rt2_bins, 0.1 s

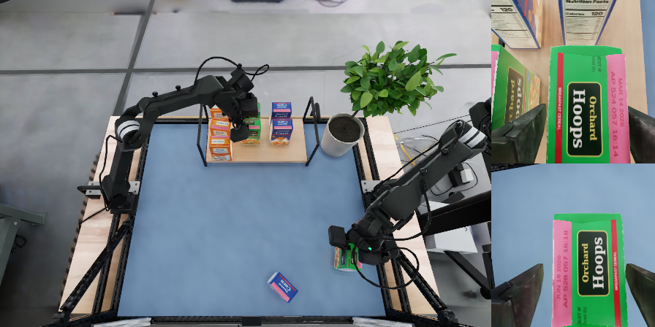R -192 -317 107, -47 9 -88, 20 98 0, 60. L 251 3 142, -1 -48 -88, -100 -1 1, 52. Camera -253 14 920, 41 0 -91, 0 -100 0

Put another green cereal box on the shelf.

0 128 128 128 129 128 128 101 128 130 133 128 128 128 87
